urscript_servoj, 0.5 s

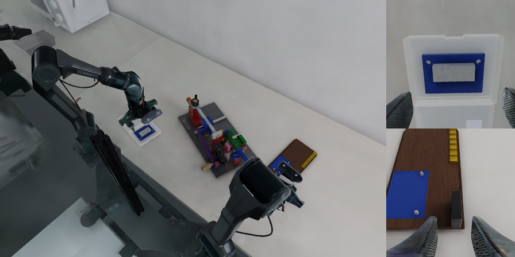R joints -13 104 -22 -10 -37 4, 350 -356 53, 78 -7 -62, -9 -100 0, 33. L joints -22 80 -34 2 50 69, 175 218 75, 0 1 -100, -99 11 0, 84. Camera -153 -356 907, 44 39 -81, 67 -75 0
servoj([-0.2216, 1.8172, -0.3783, -0.1705, -0.6536, 0.0780]) # right
rq_move(171) # right
servoj([-0.3879, 1.3909, -0.5930, 0.0346, 0.8653, 1.1983]) # left
rq_move(40) # left

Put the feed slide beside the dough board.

servoj([-0.2124, 1.9448, -0.4660, -0.1438, -0.6989, 0.0545]) # right
rq_move(169) # right
servoj([-0.3879, 1.3907, -0.5956, 0.0346, 0.8653, 1.1983]) # left
rq_move(37) # left
